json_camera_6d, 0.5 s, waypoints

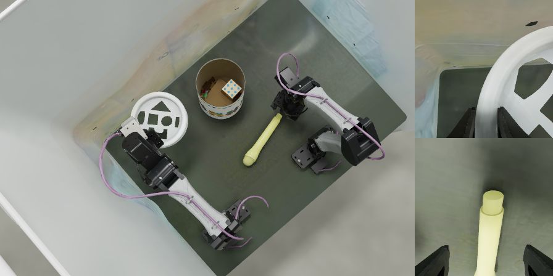R 285 -100 1404, -15 27 95, 84 54 -2, 56. L -220 -10 1154, -42 -44 79, 78 -62 6, 16. Camera 1480, 0 -10 -99
{"right": {"position": [0.285, -0.100, 1.404], "rotation": [0.516, -0.801, 0.303, 0.844, 0.535, -0.021], "gripper": 0.056}, "left": {"position": [-0.220, -0.010, 1.154], "rotation": [-0.467, -0.646, -0.604, 0.780, -0.623, 0.063], "gripper": 0.016}}

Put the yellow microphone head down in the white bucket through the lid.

{"right": {"position": [0.292, -0.090, 1.427], "rotation": [0.549, -0.768, 0.330, 0.824, 0.563, -0.063], "gripper": 0.056}, "left": {"position": [-0.221, -0.010, 1.154], "rotation": [-0.464, -0.646, -0.606, 0.777, -0.625, 0.071], "gripper": 0.000}}
